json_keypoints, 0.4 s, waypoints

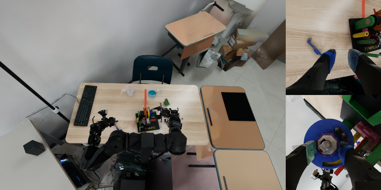R 344 -54 89, 24 88 -41, -75 -10 -66, 32. L 219 242 209, 56 -34 -75, -1 -91 41, 19. Camera -172 31 1268, 50 0 -87, 3 -100 2
{"right": {"points": [314.3, -159.4, 138.2, 362.9, -51.3, 106.0, 324.3, -56.5, 71.9]}, "left": {"points": [151.7, 283.1, 299.3, 218.9, 224.1, 216.9, 219.3, 259.6, 201.0]}}

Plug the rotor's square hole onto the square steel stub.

{"right": {"points": [312.7, -151.3, 138.0, 349.4, -44.9, 95.1, 334.4, -46.9, 82.0]}, "left": {"points": [151.8, 283.1, 299.4, 219.0, 224.0, 217.1, 219.4, 259.7, 201.1]}}
